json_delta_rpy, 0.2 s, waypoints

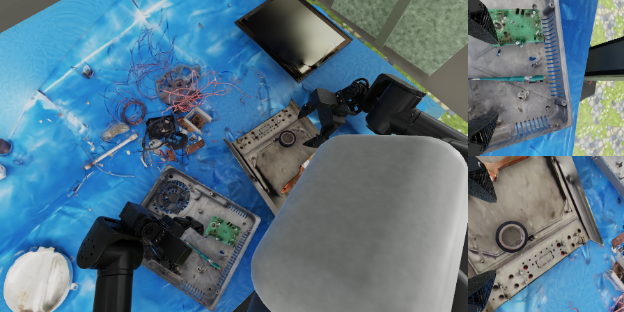R 297 -343 85, 28 41 -87, 82 -57 0, 92. L 230 171 77, -48 -12 -87, -23 97 0, 92. Camera 161 67 931, 24 -20 -95, -64 -77 0

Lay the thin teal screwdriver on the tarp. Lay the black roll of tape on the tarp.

{"right": {"position": {"x": 3.7, "y": 4.9, "z": -9.8}, "rotation": {"roll": 0.0, "pitch": 0.0, "yaw": 0.1}, "grip": 0.95}, "left": {"position": {"x": -4.5, "y": -0.9, "z": -10.7}, "rotation": {"roll": 0.1, "pitch": 0.0, "yaw": 0.0}, "grip": 0.56}}
